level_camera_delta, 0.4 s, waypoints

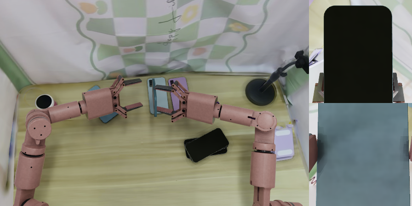R 7 835 327, -90 28 32, 1 77 -64, 71. L -43 858 356, 88 29 37, -2 -76 64, 81. Camera 1015, 0 94 35, 100 0 0

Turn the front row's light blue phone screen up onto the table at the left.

R500500500500500500484 L541495492500500500501
